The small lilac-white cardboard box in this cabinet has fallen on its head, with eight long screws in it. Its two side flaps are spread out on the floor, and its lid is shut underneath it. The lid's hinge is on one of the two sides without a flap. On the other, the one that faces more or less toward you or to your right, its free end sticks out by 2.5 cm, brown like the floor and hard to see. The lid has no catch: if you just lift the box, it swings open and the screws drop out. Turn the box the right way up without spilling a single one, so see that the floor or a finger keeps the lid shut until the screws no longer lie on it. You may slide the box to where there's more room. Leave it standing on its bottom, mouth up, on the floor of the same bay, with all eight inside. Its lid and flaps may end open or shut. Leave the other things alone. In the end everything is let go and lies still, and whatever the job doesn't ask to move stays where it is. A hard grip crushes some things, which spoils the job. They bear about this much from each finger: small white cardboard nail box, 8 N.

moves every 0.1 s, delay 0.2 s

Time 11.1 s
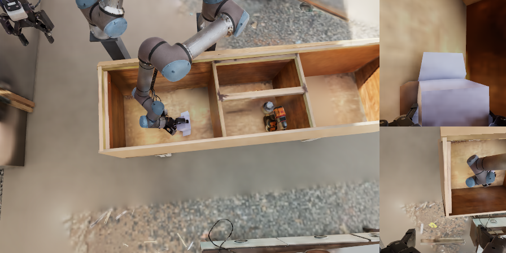C577 R365670363506588454600497507088 L492858338582556511556417507088

L493495499502499488500
L492496498500499493500
L490497498499499498500
L485497497498499505500
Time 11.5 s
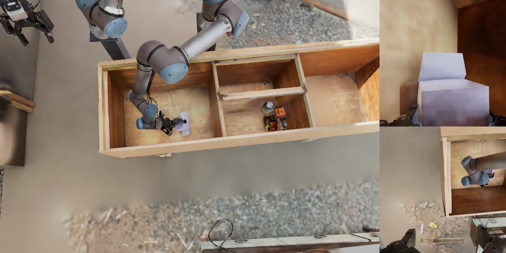C577 R365670363506588454600497507088 L490857338588546512546411505088

L481498497498499510500
L481498497498499511500
L479497497498500513500
L479496497498500514500
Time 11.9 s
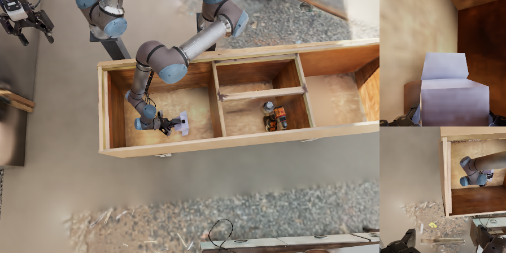C577 R365670363506588454600497507088 L487856337586550512549413507088

L477494496498500516500
L476493496498500516500
L475492495498500516500
L475491495498500516500
